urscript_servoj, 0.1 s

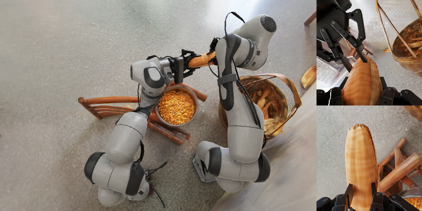R joints -37 -22 17 -105 25 92 67, 479 -290 548, 24 25 -94, -97 0 -24, 34. L joints -46 -6 13 -116 -86 130 151, 478 -234 529, 7 -97 -25, -68 14 -72, 55. Camera 49 72 1412, 27 -6 -96, -22 -98 0
servoj([-0.6475, -0.3843, 0.2946, -1.8330, 0.4364, 1.6074, 1.1754]) # right
rq_move(158) # right
servoj([-0.8051, -0.1052, 0.2324, -2.0238, -1.4994, 2.2708, 2.6399]) # left
rq_move(95) # left

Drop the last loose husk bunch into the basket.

servoj([-0.6458, -0.3803, 0.2920, -1.8314, 0.4350, 1.6055, 1.1664]) # right
rq_move(255) # right
servoj([-0.8057, -0.1095, 0.2309, -2.0267, -1.4986, 2.2704, 2.6391]) # left
rq_move(211) # left
